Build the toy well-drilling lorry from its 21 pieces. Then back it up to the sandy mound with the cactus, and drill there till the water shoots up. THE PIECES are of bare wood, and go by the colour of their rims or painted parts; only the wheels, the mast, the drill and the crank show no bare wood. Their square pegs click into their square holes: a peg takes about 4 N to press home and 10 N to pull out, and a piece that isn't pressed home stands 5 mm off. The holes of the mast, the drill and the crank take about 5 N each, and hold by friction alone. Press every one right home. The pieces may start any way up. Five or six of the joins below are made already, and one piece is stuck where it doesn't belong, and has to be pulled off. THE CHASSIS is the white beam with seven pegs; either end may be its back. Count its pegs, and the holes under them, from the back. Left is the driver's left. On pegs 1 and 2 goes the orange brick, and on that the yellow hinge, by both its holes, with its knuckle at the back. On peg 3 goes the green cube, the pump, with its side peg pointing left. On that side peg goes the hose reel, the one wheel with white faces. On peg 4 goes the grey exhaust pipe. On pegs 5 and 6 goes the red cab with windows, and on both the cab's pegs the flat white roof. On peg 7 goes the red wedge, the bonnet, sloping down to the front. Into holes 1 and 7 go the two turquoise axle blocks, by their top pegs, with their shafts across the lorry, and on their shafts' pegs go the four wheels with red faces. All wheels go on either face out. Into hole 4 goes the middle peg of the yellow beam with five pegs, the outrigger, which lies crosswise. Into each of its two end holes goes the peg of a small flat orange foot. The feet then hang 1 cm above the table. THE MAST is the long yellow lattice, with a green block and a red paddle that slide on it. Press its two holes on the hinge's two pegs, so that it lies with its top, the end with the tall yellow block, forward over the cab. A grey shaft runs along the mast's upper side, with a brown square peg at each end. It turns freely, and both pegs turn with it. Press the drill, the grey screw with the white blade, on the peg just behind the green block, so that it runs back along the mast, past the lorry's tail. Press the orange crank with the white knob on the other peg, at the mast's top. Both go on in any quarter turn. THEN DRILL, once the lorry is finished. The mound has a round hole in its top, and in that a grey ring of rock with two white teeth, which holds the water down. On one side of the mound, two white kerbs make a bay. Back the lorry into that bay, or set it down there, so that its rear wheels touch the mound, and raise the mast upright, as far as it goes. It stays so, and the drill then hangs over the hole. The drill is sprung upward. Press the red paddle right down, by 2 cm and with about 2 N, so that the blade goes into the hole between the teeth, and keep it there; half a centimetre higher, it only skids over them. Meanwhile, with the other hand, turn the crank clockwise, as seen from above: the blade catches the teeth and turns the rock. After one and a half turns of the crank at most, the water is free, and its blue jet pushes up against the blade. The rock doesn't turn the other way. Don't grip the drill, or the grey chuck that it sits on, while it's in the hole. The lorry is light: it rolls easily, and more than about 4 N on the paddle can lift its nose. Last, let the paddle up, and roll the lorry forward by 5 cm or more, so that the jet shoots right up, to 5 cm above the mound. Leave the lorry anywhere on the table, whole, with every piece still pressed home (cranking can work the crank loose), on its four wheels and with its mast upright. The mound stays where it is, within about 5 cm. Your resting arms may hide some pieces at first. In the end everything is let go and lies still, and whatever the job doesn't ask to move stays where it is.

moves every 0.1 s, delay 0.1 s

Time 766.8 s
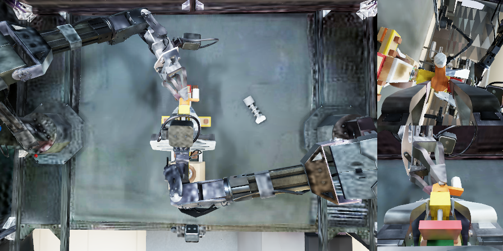C588 R492635265502547588400500503027 L492635271547515413475597503024

R501503495 L502502499
R501502495 L501502498
R501503494 L501502499
R501502494 L502502498
R501503494 L501502498
R501502494 L502502498
R501502494 L501502498
R501502494 L502502498
R501503494 L501502499
R501502494 L501502498
R501502494 L501502499
R501502495 L502502498
R501502494 L501503498
R500502494 L501502499
R500502495 L501501499
R500502496 L501501499
R500502495 L501501499
R500501497 L501502499
R499500501500500500490 L501502499
R499501500500500500516
R499500500500500500516 L501502498
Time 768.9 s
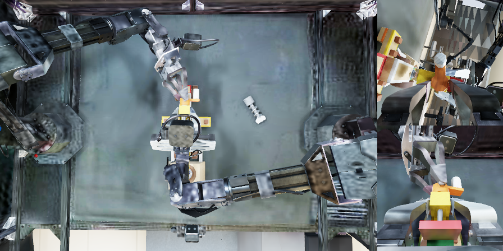C588 R492635265503547588400500503027 L493635271546515413475597503024

R499501500500500500514
R498501493 L500502503
R498501490 L500501506
R498501491 L500501506
R498501491 L500501506
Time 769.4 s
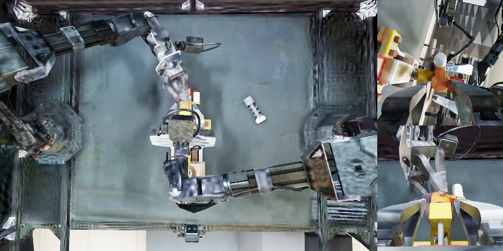C588 R492635268504547588400500505041 L493635269544515412475597503024

R498501491 L500501506
R498501490 L500502507
R498490485 L500501506
R498478478 L500501506
R498459482501488494505 L500501507
R498446488502477488505 L500501507
R500439498504470484500 L500501508
R503443504506468481500 L500501509
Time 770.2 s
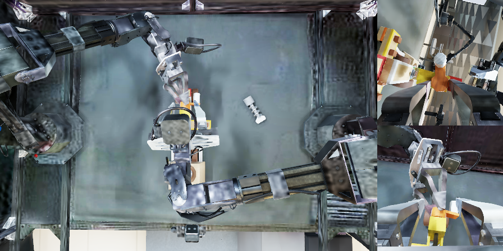C588 R492621268497546589401512490046 L493635268544515411475597503024

R506449507509468480500 L500501508
R509452509511468480500 L500502508
R511456508514469480500 L500502508
R512459506516470480500 L500501508
R514462503518471480500 L500501508
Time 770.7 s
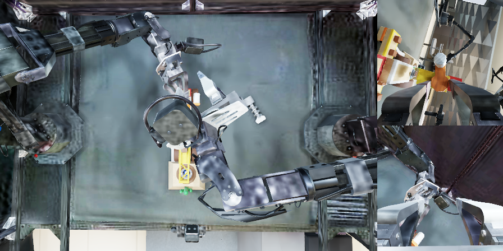C588 R497598275470539587425546453046 L493635268544515411475597503024

R516465501519472480500 L500501508
R517468500520473480500 L500501508
R518470499522474481500 L500502508
R519474497524475481500 L500501508
R520477494525476481500 L500501507
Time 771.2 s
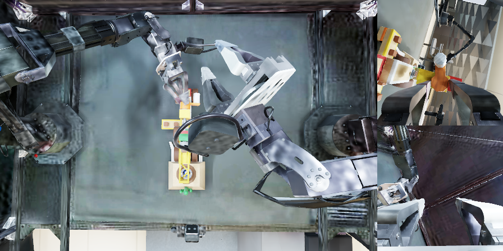C588 R506581280448526581465580452046 L493635268544515411475597503024

R517489491525478480500 L500501508
R515500490524479479500 L500502507
R509520488523481475500 L500502507
R504534486522482472500 L500501507
R500554485519484469500 L500502507
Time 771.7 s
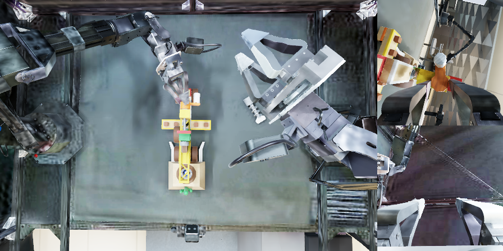C588 R516576280432517572507598482046 L493635268544515411474597503024

R497566484516485467500 L500501507
R498578485513487466500 L500501507
R500585486510488465500 L500501507
R505589487509488464500 L500501507
R509590487508488464500 L499501506
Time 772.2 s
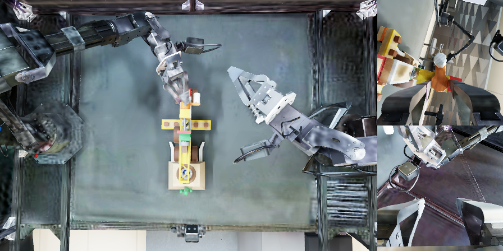C588 R519602278432534565553584511046 L493635268544515411474597503024

R516589487507488464500 L500501506
R521588488507487465500 L500501504
R528585488506486465500 L500501504
R533583489505486464500 L500501505
R538579490505486465500 L500501504
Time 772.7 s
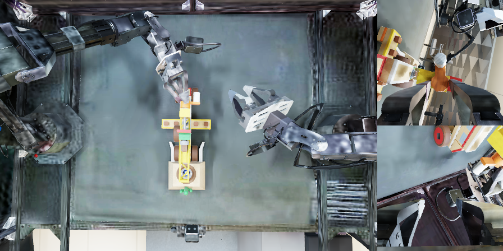C588 R528634277445558560583546532046 L493635269544515412474597503024

R542575491504487466500 L500501504
R541566491502488470500 L500501504
R538558493502489473500 L500501504
R525548495501492481500 L500501504
R514540498500495488500 L500501503
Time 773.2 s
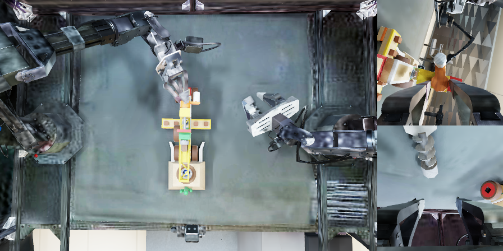C588 R543658276463573557588508547046 L493635269545514412474597503024

R507527497500497493500 L500501502
R505518496500498495500
R505513494499498496500
R505511494499498496500
R505511494499499496500
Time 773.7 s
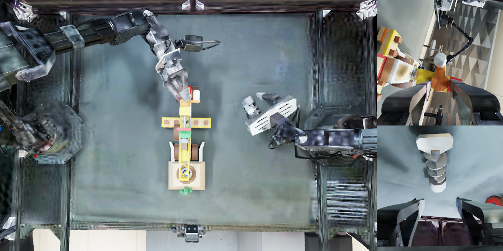C588 R544664277465575556587504549046 L493635270545514412474597502024

R506511493499499496500
R505511494500499496500
R505511493500498496500
R505510493500498496500
R505511493499498496500
R505511493499498496500
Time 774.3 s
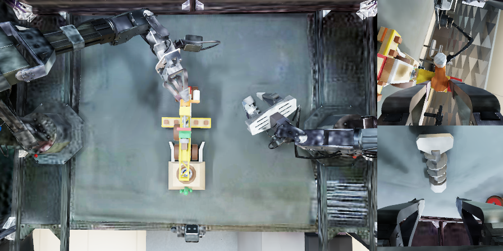C588 R544664277465575556587504549046 L493635270545514412474597503024

R506511493500498496500
R506510493500499496500
R506510493500499496500
R505510493499498496500
R505511493499498496500
R504510493499498496500
R504510493499499496500
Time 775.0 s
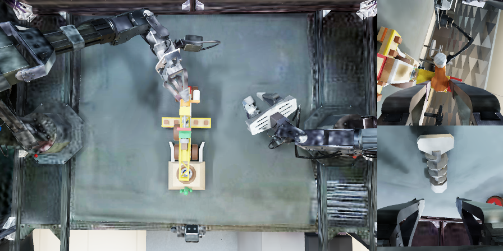C588 R544664277465575556587504549046 L493635270545514412474597503024

R505510493500498496500
R504510493500498496500
R504510493499498496500
R505516494499498495500
R505522493499498495500
R506527494500498494500
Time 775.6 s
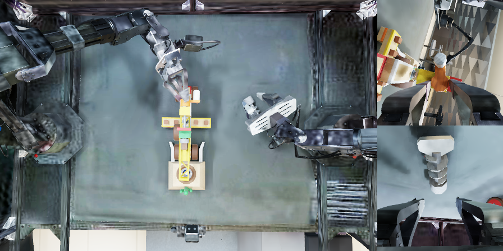C588 R544665277465575556587504549046 L493635270545514412474597503024

R507528495500498494500
R507529494500498494500
R507529495499498494500
R508522494500498494500
R508516494500497494500
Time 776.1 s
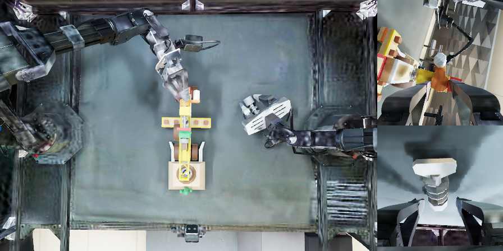C588 R544672277466576556587502549046 L493635270545514412474597503024

R507511495500498495487
R506509494499498495487
R506509495500498496460
R505509494500499496466
R505508494500499497476
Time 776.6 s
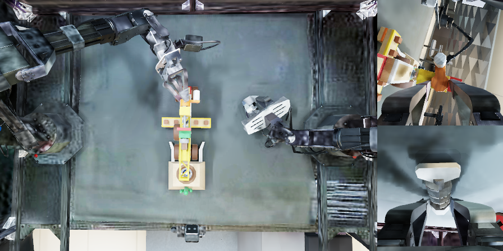C588 R544673277467576556587501550025 L493635270545514412474597503024

R505509494499499496476
R505509494499498496476
R504509493499498497490
R504508494500498497490
R505508494500498497490
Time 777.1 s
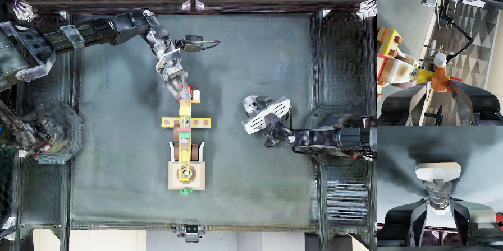C588 R544673277467577556587501550025 L493635270545514412474597503024

R505508494500499497490
R506509493499499496490
R506510493499499496490
R506509493500499496490
R505509493500498497490
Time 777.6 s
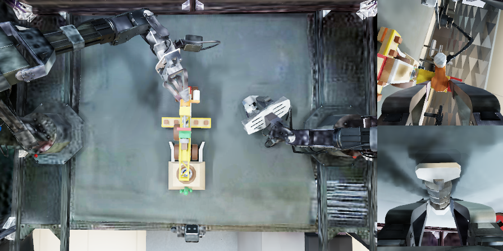C588 R544673277468577556587501549025 L493635270545514412474597503024

R504508494500498497490
R505509493499498496490
R506509493499499496490
R505509494500499497490
R504508494500498497490
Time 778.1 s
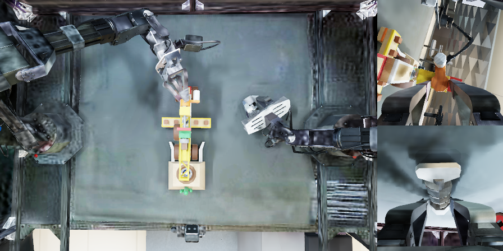C588 R544673277468577556587501549025 L493635270545514412474597503024

R505508494500498496490
R506509493499498496490
R505509493499498496490
R505509493500498496490
R505509494500499497490
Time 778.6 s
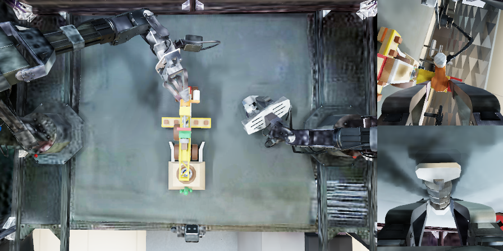C588 R544673277467576556587501550025 L493635270545514412474597503024

R505508494500499497490
R504508494500498497490
R505509494500498496490
R501493497500499499490
R498478500500500501490
R480464496500503506490
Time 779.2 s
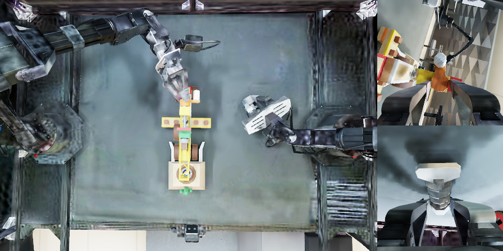C588 R544671278467576556587501550025 L493635270545514412474597503024

R462458489500505511490
R452454480499505514490
R448452473498504515490
R450450468497504515490
R451448465495505516490
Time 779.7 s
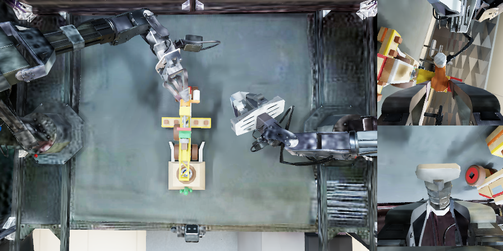C588 R528649276458568560589519541025 L493635270545514412474597503024

R455446460493504516490
R459445457492504516490
R465444453490504516490
R469443450488504515490
R474442446486503514490
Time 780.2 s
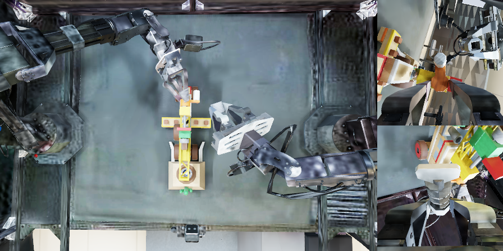C588 R511623264447561559584545530025 L493635270545514412474597503024

R478441444485503514490
R476461439486505507490
R472480434487507499490
R470519439493509488490
R470548447498510481490
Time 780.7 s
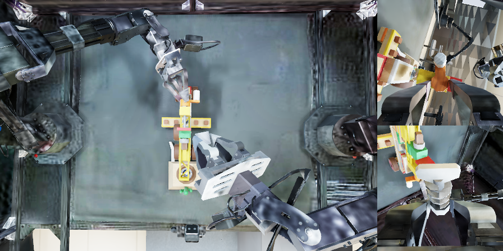C588 R500603245446564555581558511025 L493635270545514412474597503024

R475568453502509478490
R481573456503508477490
R489567460504506479490
R495560466503505482490
R499539484502502489490
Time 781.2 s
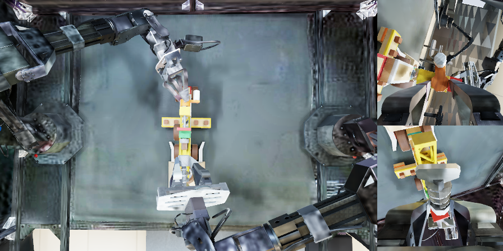C588 R491628233478574564595531497025 L493635270545514412474597503024

R501520498500499495490
R501507499
R501505496
R503502490
R503502487499497499490
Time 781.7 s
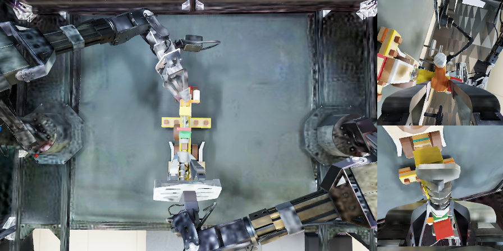C588 R490635235485574565597525494025 L493635270545514412474597503024

R503502486500497499490
R503502486500497499490
R503502486500497499490
R503501486499497500490
R502501486499497500490
R503502487499497499490
R503501486499497500490
R503501486499497500490
R503501486499497500490
R503501486500497499490
R503501486500497499490
R503500486
R502501486499497500490
R502501486499497500490
R502501487
R502501489
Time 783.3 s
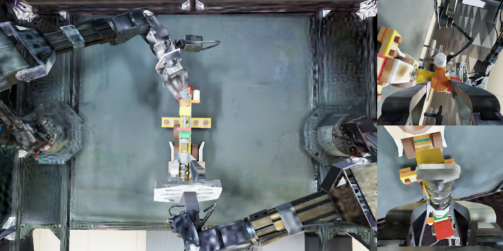C588 R491635235485574565597525494025 L493635270545514412474597503024

R502501489
R502501489
R502501489
R502501489
R502500489
R502501488
R502501489
R502500489
R502501489
R503502489
R502501489
R502501489
R502501489
R502501489
R504501491498497500490
R504500493496496500490
R505501493497496499490
R503501493498497500490
R503502494
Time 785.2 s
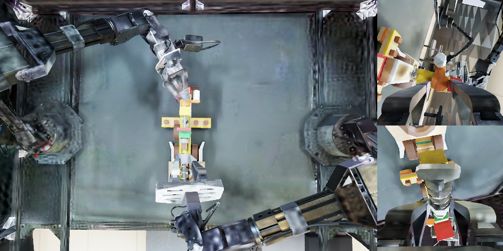C588 R491635234483576563597525496025 L493635270545514412474597503024

R503500495
R502501495
R502500495
R502500495
R503501495
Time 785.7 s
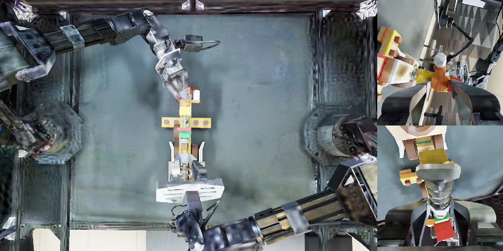C588 R491635234483576563597525497025 L493635270545514412474597503024

R502501494
R502501494
R502501494
R502501494
R502501494
R502500495
R502500496
R501500496
R501501495
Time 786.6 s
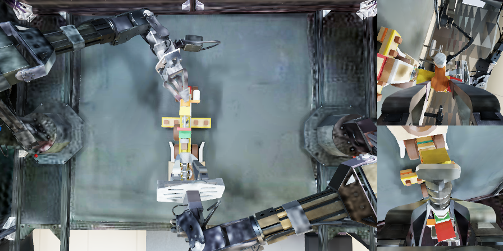C588 R492635234483576563597525497025 L493635270545514412474597503024

R501500495
R501501495
R501501495
R500500496
R500499496
R500500498
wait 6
R499500503500501500490
R497499506499502500490
R497500506
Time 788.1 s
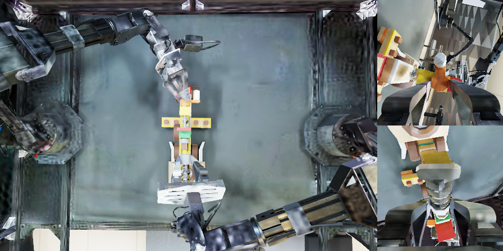C588 R492635233483576562597524497025 L493635270545515412474597503024

R497500505
R497502505
R497502505
R498502506
R498502505
R497501505
R497501504
R498502504
R498502505
R498502505
R498502504
R498502504
R498502504
R498502504
R498502504
R498502504
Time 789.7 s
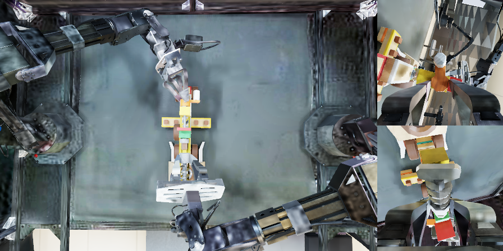C588 R491635235483577562597525496025 L493635270545515412474597503024

R499502501
R499502500
R499502501
R499503500
R500503500
R500502500
R499502500
R500502500
R499502500
R500503499
R500502500
R500503500
R500502500
R500503500
R500505500502500500490
R500505500
R501505500
R501505501
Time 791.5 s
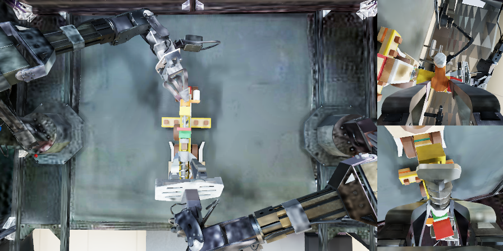C588 R491634235482576562597525496025 L493635270545515412474597503024

R501504500
R502504500
R502505500
R502505500
R502505501
R502505500
R501504500
R501503500
R501503500
R501503500
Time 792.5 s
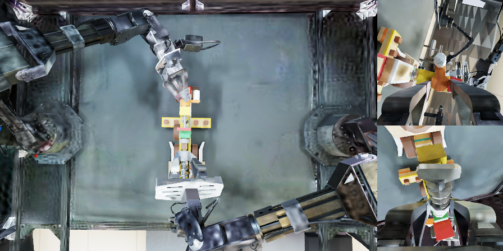C588 R491635236483576563597525496025 L493635270545515412474597503024

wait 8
R500499498499501500490
R500497496
R500498495
R499496496
R498497497
R497496498
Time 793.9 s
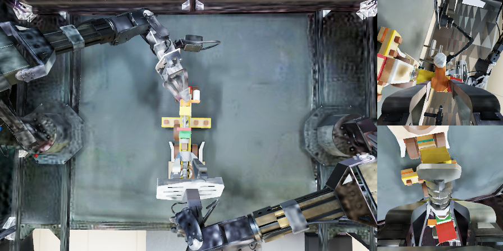C588 R492636235484576563597524495025 L493635270545515412474597503024

R498496500
R498496500
R497496499
R498495500
R498495500
R498496500
R498496500
R498496500
R498496500
R498495500
R498496500
R498496500
R498495500
R498496500
R498496500
R498495500
R497494500498500502490
R496492500498499502490
R496492500498499502490
R497491499
R498492500
R498492500
R497491501
R498491501
R498491502
R498491501
R498492502
R498491502
R498491501
R498491502
R498491502
R498491502
R498491501
R499491502
R498492502
R498492502
R498491502
R498489502
R498488501
R498488502
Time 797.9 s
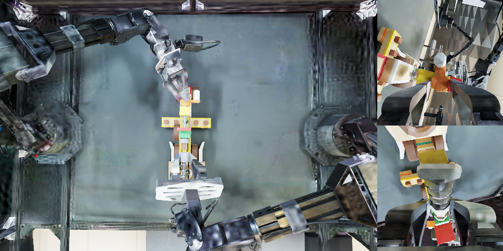C588 R491636235483576562597524496025 L493635270545515412474597503024

R499489501
R499490501
R498490502
R498490502
R498490502
R498490501
R499490501
R499490502
R498490502
R498490501
R499490502
R499490502
R499490502
R498490501
R499490502
R499492502
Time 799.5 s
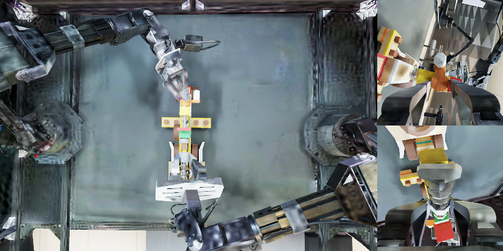C588 R491635235483577562597524496025 L493635270545515412474597503024

R499492501
R499492501
R499492501
R499492501
R499492501
R498494501
R499497501
hold
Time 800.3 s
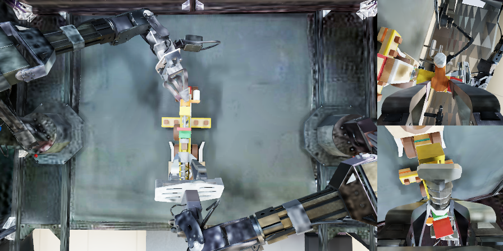C588 R491633235482577562597526496025 L493635270545515412474597503024

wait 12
R501503500
R501507501
R501506500
R502506501
R502504501
R502504501
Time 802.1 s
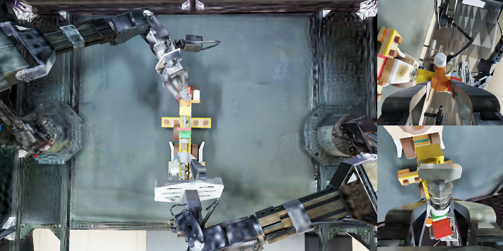C588 R490634235482577561596526496025 L493635270545515412474597503024

R502503501
R502503501
R502503501
R502505501
R502503501
R502503500
R503504500
R502504501
R502504500
R502503501
R502503501
R502503501
R502504501
R502504501
R502504501
R502503500
R501503501
R502504501
R502504501
R502503501
R502503501
R503505501
R504507501
R503506500
R502506500
R502505500
R502504500
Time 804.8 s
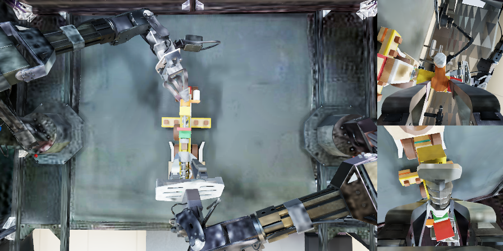C588 R491635235482577561596526496025 L493635270545515412474597503024

R502504500
R502505500
R502504500
R502504500
R502504500
R502504500
R502504499
R502504500
R502504500
R503505500
R503505500
R503505502
R502505504
R502503505
R502503505
R502504506
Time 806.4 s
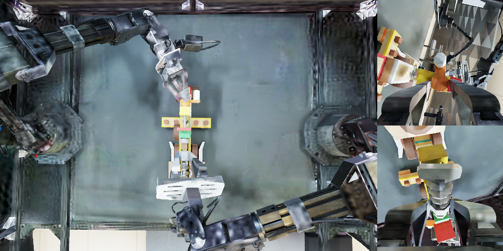C588 R491635236482577561596526496025 L493635270545515412474597503024

R502504506
R501503507 L499500498
R501502508502501500490 L499501497
R501501510503502500490 L499501495500501500490
R500500512503502500490 L499501493500502500490
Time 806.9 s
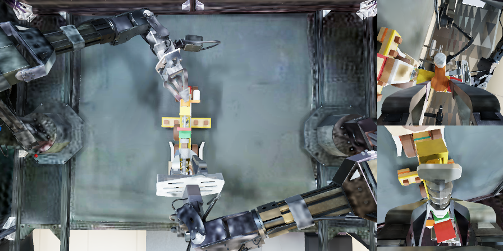C588 R491635237481577561596526496025 L493635270546514412474597503024

R500500511503502500490 L499501493
R500500511503502500490 L499501493
R500501511503502500490 L499501494
R500500511503502500490 L499501493
R500499511503502500490 L499501494
R500500511503502500490 L499501493
R500501511502502500490 L499501493
R500501510 L499501494
R500500510 L499501493
R500500511502502500490 L499501493
R500499511503502500490 L499501493
R500500510 L499501493
R500500510 L499501493
R500500510 L499501494
R500501510 L499501494
R499499515503502500490 L499501492501503500490
R498497519504503501490 L499502489501503501490
R497497522505503501490 L499502488501504501490
R497496525505503501490 L499502486501504501490
R496495529505504501490 L499502483500505501490
R496493533506504501490 L498502481501506501490
R496493535507504501490 L499502480501506501490
R495492539507505502490 L499503478501507501490
R494490543507506502490 L499503477501507501490
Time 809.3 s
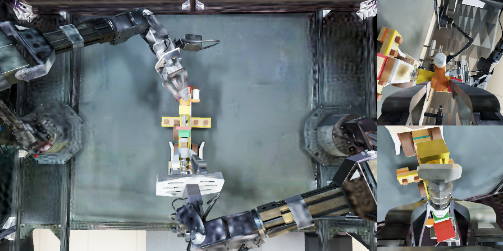C588 R491635238481576562596527497025 L493635270546514412474597502024

R494489546508506502490 L499503473501508501490
R495488545506508503490 L499504473501508501490
R497487545505510502490 L499504473501508501490
R494487545505506502490 L500504473501508501490
R492488544505503502490 L499504473501508501490
